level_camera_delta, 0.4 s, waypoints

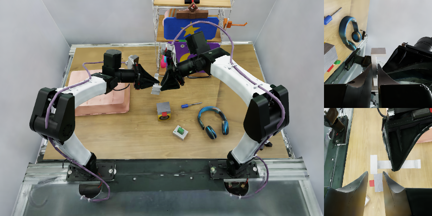R -11 623 453, -91 39 -12, -3 23 97, 25. L -42 653 493, 94 29 20, 24 -94 23, 7. Camera 861, -2 87 49, 100 2 0

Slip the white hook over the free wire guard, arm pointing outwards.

R519479504502499503501 L486460536508478498493
